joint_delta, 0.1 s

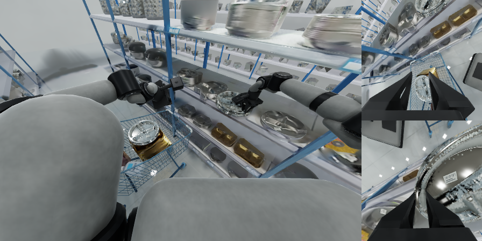R joints -46 48 -35 -80 -26 -5 -87, 577 -313 46, -2 -1 -100, 96 28 -2, 22. L joints -35 74 -32 -147 27 48 -20, 501 120 172, 60 -38 -71, -80 -32 -51, 37. Torso joints 612. Base. Camera 65 61 481, 70 0 -71, 1 -100 0

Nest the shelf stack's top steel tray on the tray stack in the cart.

R479512474496525504505478 L452513425525458444481499 B500500500
